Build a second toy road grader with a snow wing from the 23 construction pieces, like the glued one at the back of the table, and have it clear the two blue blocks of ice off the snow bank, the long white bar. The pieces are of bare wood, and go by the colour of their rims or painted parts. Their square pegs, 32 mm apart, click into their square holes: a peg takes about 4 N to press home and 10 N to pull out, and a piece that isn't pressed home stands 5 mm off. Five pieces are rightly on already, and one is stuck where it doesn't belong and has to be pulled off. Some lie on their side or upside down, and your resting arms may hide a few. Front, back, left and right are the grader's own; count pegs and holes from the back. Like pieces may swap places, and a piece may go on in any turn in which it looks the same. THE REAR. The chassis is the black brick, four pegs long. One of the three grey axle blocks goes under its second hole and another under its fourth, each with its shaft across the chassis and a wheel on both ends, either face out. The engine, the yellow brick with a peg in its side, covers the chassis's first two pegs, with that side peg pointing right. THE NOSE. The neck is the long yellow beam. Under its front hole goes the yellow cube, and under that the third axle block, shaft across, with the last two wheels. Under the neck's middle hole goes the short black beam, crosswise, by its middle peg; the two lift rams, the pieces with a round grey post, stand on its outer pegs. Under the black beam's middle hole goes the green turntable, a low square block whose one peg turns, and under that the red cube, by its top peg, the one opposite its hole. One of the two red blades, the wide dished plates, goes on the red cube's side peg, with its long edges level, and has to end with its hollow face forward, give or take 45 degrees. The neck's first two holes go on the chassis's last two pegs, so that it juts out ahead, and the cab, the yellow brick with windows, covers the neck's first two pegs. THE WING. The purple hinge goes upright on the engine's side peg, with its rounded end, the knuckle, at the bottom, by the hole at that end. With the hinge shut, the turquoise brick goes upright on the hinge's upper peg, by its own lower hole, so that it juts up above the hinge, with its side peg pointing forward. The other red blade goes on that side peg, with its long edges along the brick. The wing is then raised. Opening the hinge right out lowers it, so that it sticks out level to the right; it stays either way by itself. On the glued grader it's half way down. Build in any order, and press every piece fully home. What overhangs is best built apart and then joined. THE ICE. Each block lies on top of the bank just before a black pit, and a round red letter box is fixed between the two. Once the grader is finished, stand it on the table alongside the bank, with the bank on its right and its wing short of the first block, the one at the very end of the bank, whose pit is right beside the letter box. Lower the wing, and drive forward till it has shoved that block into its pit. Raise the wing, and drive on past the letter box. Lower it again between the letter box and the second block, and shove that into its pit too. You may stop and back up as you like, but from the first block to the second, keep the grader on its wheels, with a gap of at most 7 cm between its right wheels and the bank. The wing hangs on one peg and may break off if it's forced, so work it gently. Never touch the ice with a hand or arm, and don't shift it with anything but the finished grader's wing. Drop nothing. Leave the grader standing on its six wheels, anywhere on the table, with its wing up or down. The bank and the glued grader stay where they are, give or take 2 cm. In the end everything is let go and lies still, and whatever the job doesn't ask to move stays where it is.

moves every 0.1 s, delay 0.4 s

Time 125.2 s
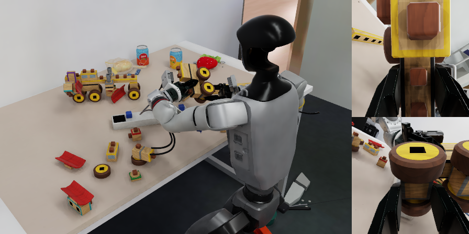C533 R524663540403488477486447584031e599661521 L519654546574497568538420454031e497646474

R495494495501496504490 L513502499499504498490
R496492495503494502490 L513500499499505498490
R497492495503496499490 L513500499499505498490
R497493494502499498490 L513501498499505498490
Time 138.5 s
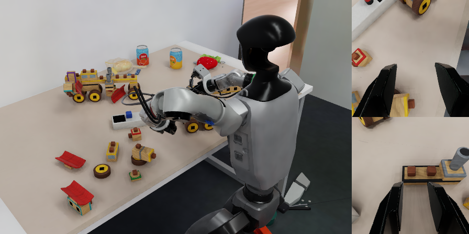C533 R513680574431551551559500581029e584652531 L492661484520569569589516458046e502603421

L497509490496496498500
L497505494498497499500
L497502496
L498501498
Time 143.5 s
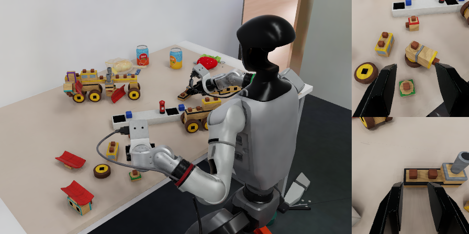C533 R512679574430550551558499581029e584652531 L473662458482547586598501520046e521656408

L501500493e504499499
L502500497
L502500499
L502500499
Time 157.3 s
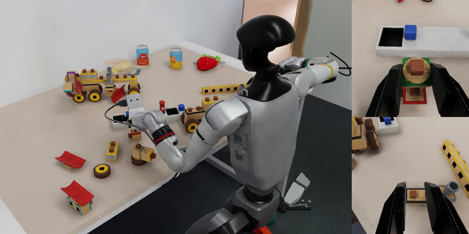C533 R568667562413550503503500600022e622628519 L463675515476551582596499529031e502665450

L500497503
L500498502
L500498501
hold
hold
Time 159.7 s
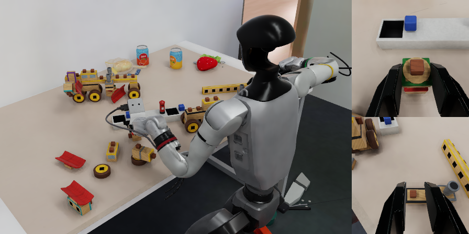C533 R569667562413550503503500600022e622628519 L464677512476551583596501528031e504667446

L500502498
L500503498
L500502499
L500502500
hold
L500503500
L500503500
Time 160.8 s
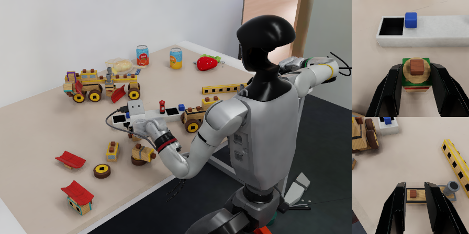C533 R569667562413550503503500600022e622628519 L464678511476551583596501528031e505667445

hold
hold
L501506499499500498490
L502512498498500497490
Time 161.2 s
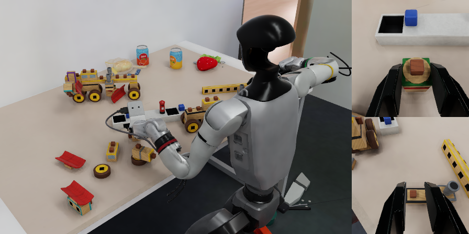C533 R569667562413550503503500600022e622628519 L464679511476551583596501528031e505668445

L503516497498499497490
L503520495496498496490
L504518495496499495490
L504518494495499494490
L504517494496499495490
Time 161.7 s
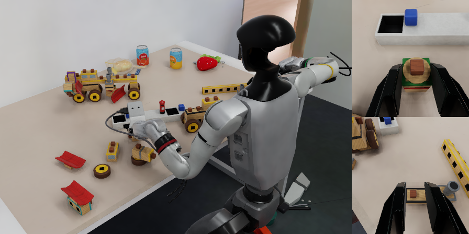C533 R569667562413550503503500600022e622628519 L464680511476551583596501528031e505668445

L504516495496499495490
L504515495496499495490
L504516495495499495490
L504515495496499495490
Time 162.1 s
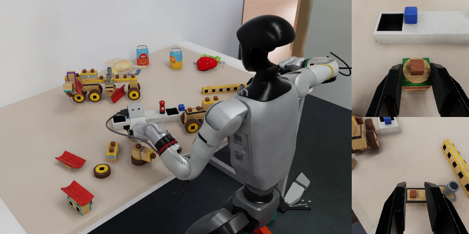C533 R569667562413550503503500600022e622628519 L464681511476550583596501528031e506668445

L504516495496499495490
L504516495496499495490
L504516494495498495490
L504516494495498494490
L504516494495498494490
L504517494495498494490
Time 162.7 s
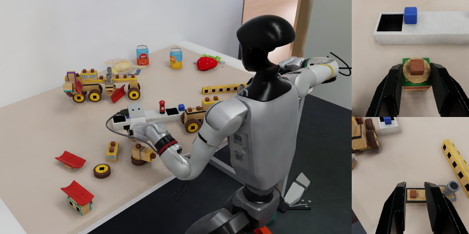C533 R569667562413550503503500600022e622628519 L464681511476550583596501527031e506668445

L504516494495499495490
L504516494495499495490
L502507498498499497490
L500497502501500500490
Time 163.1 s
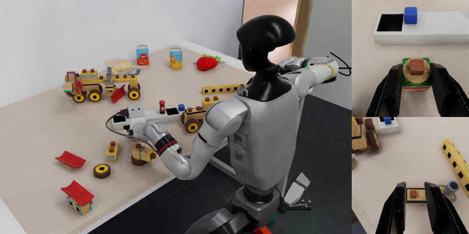C533 R569667562413550503503500600022e622628519 L464681511476550583596501527031e506668445

L501498502
hold
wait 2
Le491494489
Le483486479
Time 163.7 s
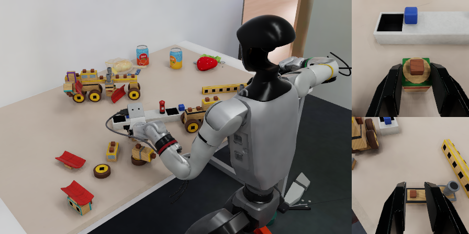C533 R569667562413550503503500600022e622628519 L464681511476550583596501528031e506668444

L503501501e478479474
L504501502e485484482
L502502500
L498501497
L494501495498498501490
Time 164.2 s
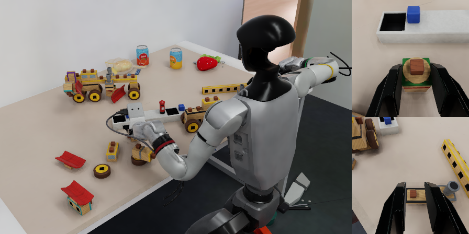C533 R569667562413550503503500600022e622628519 L464681511475551582596502528031e503666441

L495501496
L497501498
L498501498
L499501498
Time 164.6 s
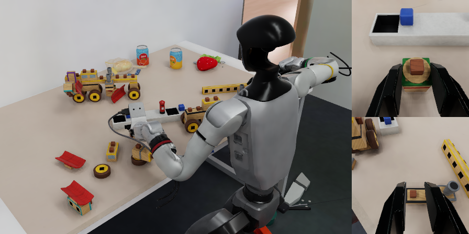C533 R569667562413550503503500600022e622628519 L465681512477550584596500527031e500663438

hold
hold
hold
L500490500
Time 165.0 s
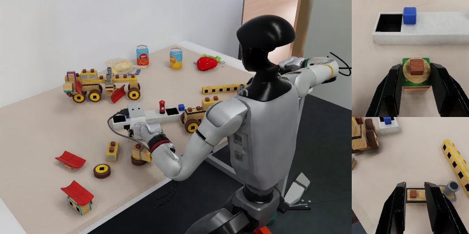C533 R569667562413550503503500600022e622628519 L464681512476550583596500527031e500662437

L501480501
L517480506501499500490
L532482512503498501490
L545488516503496501490
L548491516502495501490
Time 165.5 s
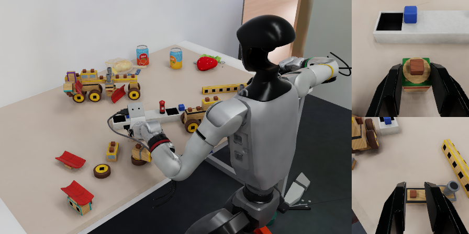C533 R569667562413550503503500600022e622628519 L464680511476552582596500528031e500662437

L544494514501495501490
L538496511501497502490
L523502507
L510508504
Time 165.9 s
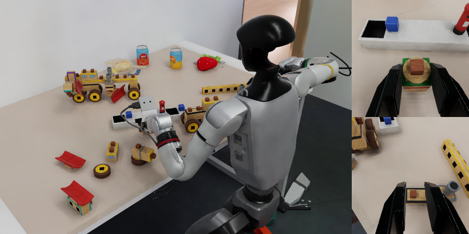C533 R569667562413550503503500600022e622628519 L475676515473551582595499532031e503666441

L502505503
L501500504
L502497504
L502497503
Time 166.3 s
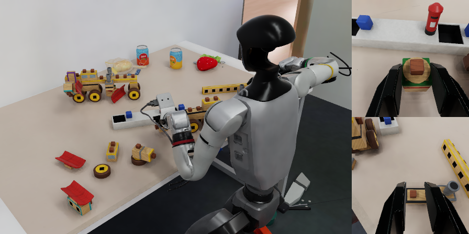C533 R569667562413550503503500600022e622628519 L487677518470551581594499535031e510671446

L501497503
L501497503
L501497503
L501498502
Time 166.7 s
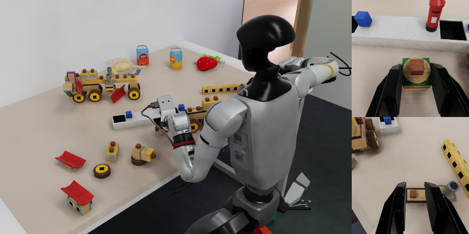C533 R569667562413550503503500600022e622628519 L487678518469551581594500535031e511671445

L501498501
hold
hold
hold
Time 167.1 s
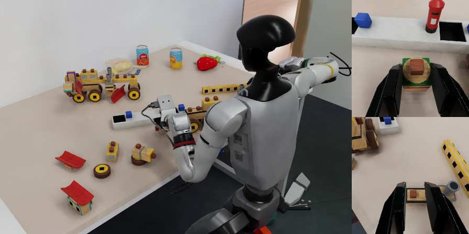C533 R569667562413550503503500600022e622628519 L487678518469550581594501535031e511671445

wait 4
L500504500
L500507500
L500509500
L499510499499499499490
L499508499
L499507499
L499505499
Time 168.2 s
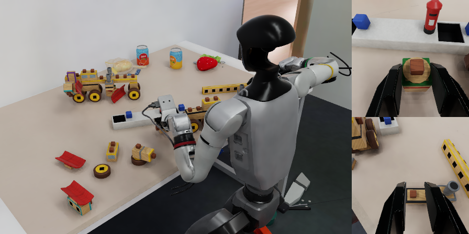C533 R569667562413550503503500600022e622628519 L488678519469549582594500535031e511671445

L499503499
L499502499
L499502499
L499503499
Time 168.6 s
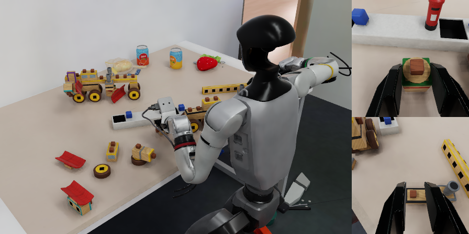C533 R569667562413550503503500600022e622628519 L487680519469549581593500536031e512671444

L499502499
hold
hold
hold
L500501500499500500516
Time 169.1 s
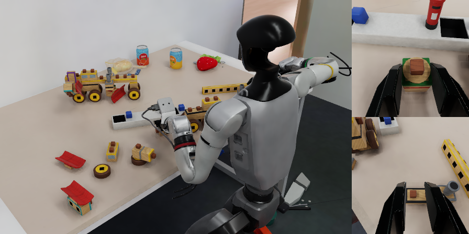C533 R569667562413550503503500600022e622628519 L487680519469550581593500536031e512671444

L500501500499500500516
L500501500500500500512
hold
hold
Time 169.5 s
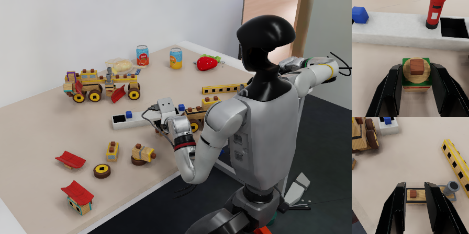C533 R569667562413550503503500600022e622628519 L487681519469550581593500536033e512671444

hold
hold
hold
hold
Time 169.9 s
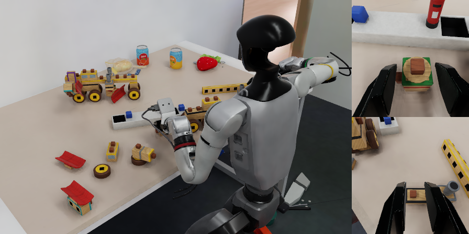C533 R569667562413550503503500600022e622628519 L487681519469550581593500536046e512671444

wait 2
R485501500500499498525 L503488492500500500513
R469501501500497496525 L506475485500500500513
R451503500500495493514 L499468478500497499507
R444508499499495490500 L491468475500495498500
R441514495499495487500 L468482473500489497500
R441516494499495485500 L452493473500486496500
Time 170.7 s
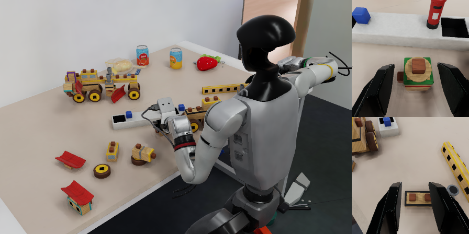C533 R565666563413549503502499600039e620629521 L487679517468550581593500536055e512671444

R441516491500495484500 L441500471500483496500
R440512490501495484500 L440498470501483497500
R443511484502495483500 L440497466502483498500e482485474
R445509479503495484500 L440498462501483499500e484483472
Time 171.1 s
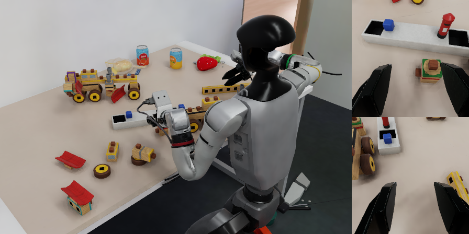C533 R542664563416554497494497600046e610633529 L480669509461550578589499545058e509670446

R451508469503494484500 L445499461502485499500
R454506461504493484500 L448499460503485500500
R462505452504492485500 L449501453501485501500
R469504447504493486500 L448501449500485502500
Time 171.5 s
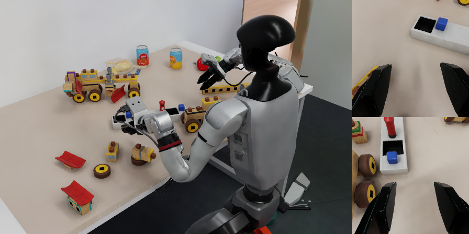C533 R518666556425566489484498599046e590636537 L459670497447552567578499563058e504666439

R477504447504494487500 L454505450500486502500
R481503445504493489500 L460508453500487502500
R487506455504494491500 L470514465500491502500
R489508464504495494500 L477518475500494502500
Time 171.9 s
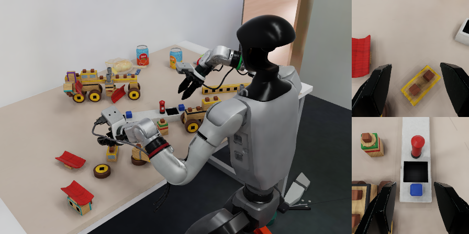C533 R502668540439578484474500596046e570634536 L441671483437552557566498575058e500661431

R490509480503497497500 L482516489500496501500
R490510491503499499500 L485511498
R493506499503499500500 L490504501
R495501500503499501500 L495501499
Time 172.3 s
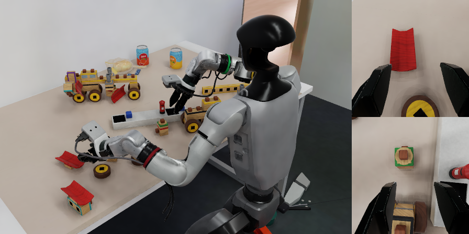C533 R496671522451585481466502594046e558634530 L429676469429552548556499583058e500658427

R496498500503499501500 L497498498
R496497499503499501500 L498496499
R496496499503499501500 L498497499
R497496499503498502500 L498496499
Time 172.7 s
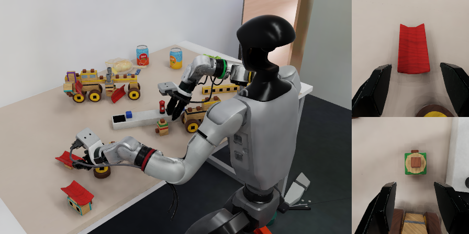C533 R494675518454587480466503594046e554635528 L425680468428552547554499584058e499658429

R498496500502499501500 L498496499
R498497499 L498496499
R499498500 L499497499
hold
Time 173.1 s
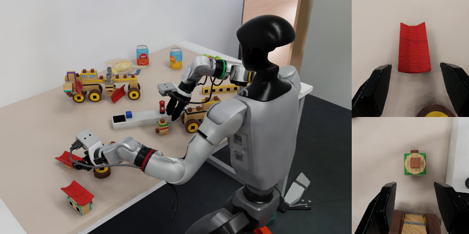C533 R493675518454587481466502594046e554636527 L425681467428552546554500584058e499658429

hold
hold
hold
hold
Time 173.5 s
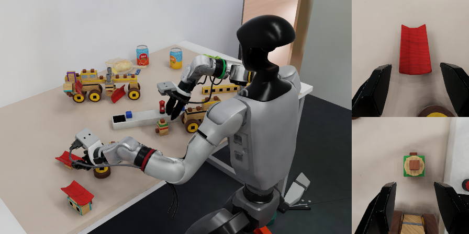C533 R493674518453587482465501594046e554635527 L425680467428551546554499584058e499658429

R493512498 L492506505
R486524495 L484511510
R483530496 L481515511
R486530498 L483517508
R490523500 L488514506
R493518499501500500500 L491512504
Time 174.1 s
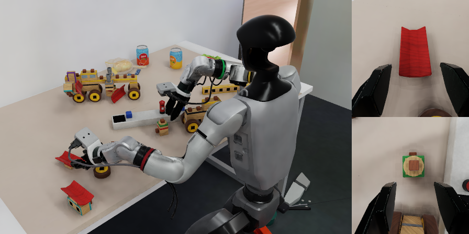C533 R492676518454587482465500594046e553636526 L423680469428551547554499584058e498657430

R497511500 L496508502
R499506499 L498504502
R500503499 L500501503
R501503498 L500500503
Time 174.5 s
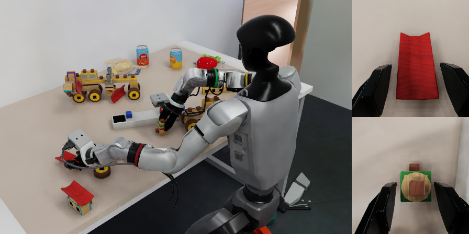C533 R487685516453587483465500594046e549639522 L417684472427551546553499585058e494655437

R501502498 L500500503
R501502498 L500500503
R500501498 L500500502
hold
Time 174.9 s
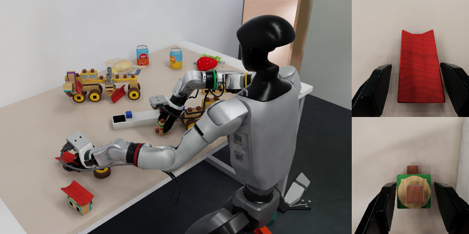C533 R486687516453587484465499594046e549639520 L417685471427551546553499585058e493654438

hold
hold
hold
R500501500499500500472 L500500501500500501471
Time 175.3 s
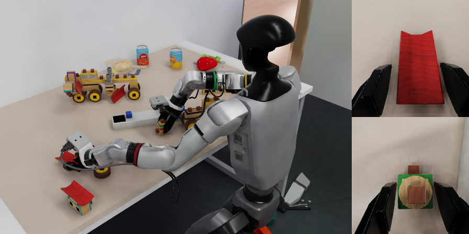C533 R486687516453587483465499594046e549639520 L416685472427551546553500584058e493654438

R500501500499500500472 L500500501500500501471
R500500500500500500483 L500500500500500500484
R500500501500500500487 L501500500500501500487
R500500500500500500487 L501500500500500500487
R501500500500500500487 L500500499500500500487
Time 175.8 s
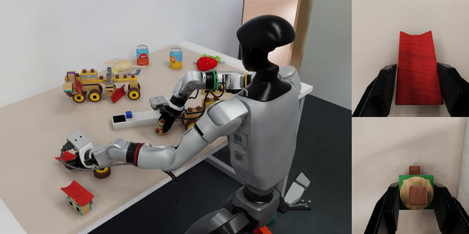C533 R486687516453587483465500593033e549639520 L417685472427551546554500584045e493654438

hold
hold
hold
hold
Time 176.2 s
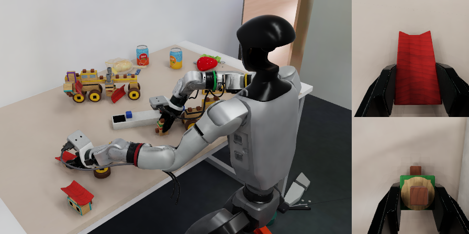C533 R486687516453587482464500593031e549639520 L417685472427550547554500584044e493655438

Le496490490
Le491478484
L503504502e488469484
L504506503e488466493
L500505495e489468499
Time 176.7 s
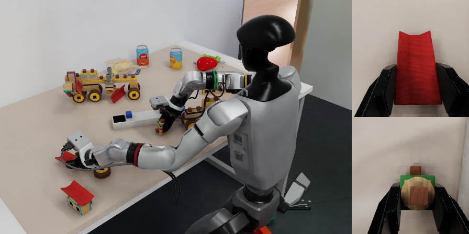C533 R486687516453587482464500593031e549639521 L416685472427550546554501584044e493654438

L494503482498494500490
L490499475497492502490
L489497475497492502490
L490497478497493502490
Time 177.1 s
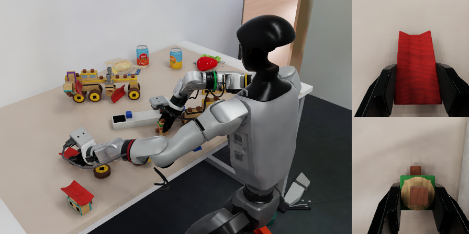C533 R486687516453587482464500593031e549639521 L419685478431550552559498581044e489646434

L492496485498495501490
L495497492499497501490
L498498497
hold
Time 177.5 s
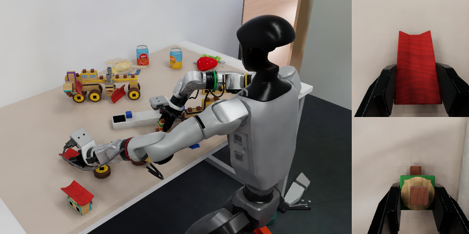C533 R486687516453587482464500593031e549640521 L418685475430550550558499582044e488642434

hold
hold
hold
hold
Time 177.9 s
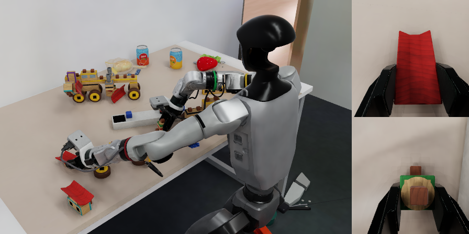C533 R486687516453587482464500593031e549640521 L417685472428551547555501584044e488641434

hold
hold
hold
R499491500 L500489501
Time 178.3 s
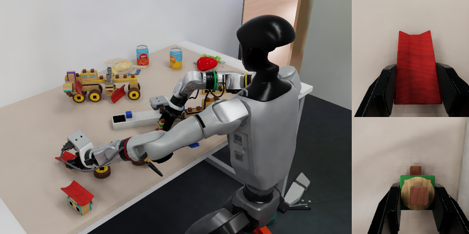C533 R486687516453587482464500593031e549639521 L417685472428551547555501584044e488640434

R498481500499500501490 L501479500
R493475500497497510490 L503463504500501501490
R488475499494494518490 L504453509501503502490
R485471501493491527490 L511445520500506507490
R483465502493489531490 L516440530499509512490
R487458505495487535490 L526445542500514516490
R491455507498487537490 L532451549502516518490
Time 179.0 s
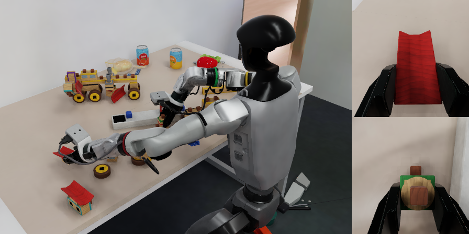C533 R486683517450584481465500594031e551639523 L416677471427551545554504584044e488635431

R501453511504486539490 L540461552506518520490
R507450511508485539490 L544466554508519521490
R518451512515483538490 L550474552512519519490
R526454512520482538490 L554478550515519516490
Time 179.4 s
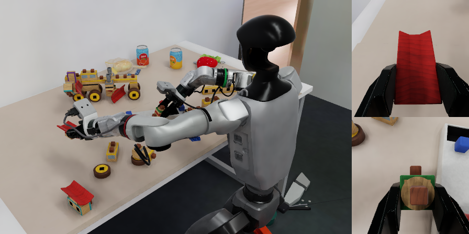C533 R483674521427561469457495590031e560643528 L422659480426543552562513577044e489625427

R533464510524482533490 L559484544518519512490
R535471507526483528490 L562485541521519510490
R533481505526486521490 L564487535523518507490
R530487503523488516490 L566487531525518505490
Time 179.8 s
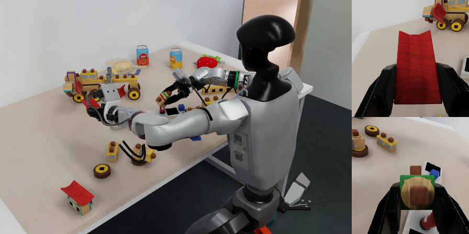C533 R487661527414531460450466580031e571647532 L437651496432524569573521565044e489625426

R522492501518491510490 L568488524527518501490
R517495500514494507490 L570488520528517498490
R509496500507496504490 L570489513530517493490
R504496499503498503490 L570489507532517489490
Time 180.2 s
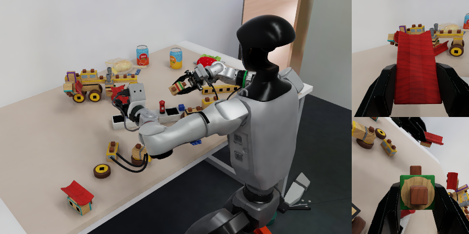C533 R499653530415519451453432556031e578648533 L458649510447502585584515553044e489634428

R501495499 L563490500532515484490
R500495499 L557489495530514482490
R500495500 L547488492526512481490
R500496500 L539487490523511481490
